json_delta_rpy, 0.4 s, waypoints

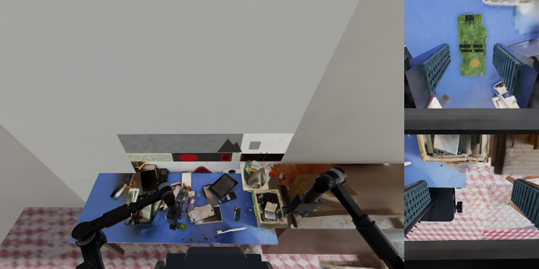R 322 -433 255, 0 2 -100, 2 -100 -2, 84. L 352 204 54, 0 0 -100, 95 -30 0, 49. Camera -53 25 1278, 69 2 -72, 1 -100 -2

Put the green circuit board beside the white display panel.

{"right": {"position": {"x": 0.1, "y": -0.2, "z": -0.1}, "rotation": {"roll": 0.0, "pitch": 0.0, "yaw": -0.1}}, "left": {"position": {"x": 0.6, "y": 1.4, "z": -31.7}, "rotation": {"roll": 0.0, "pitch": 0.0, "yaw": 0.1}, "grip": 0.66}}
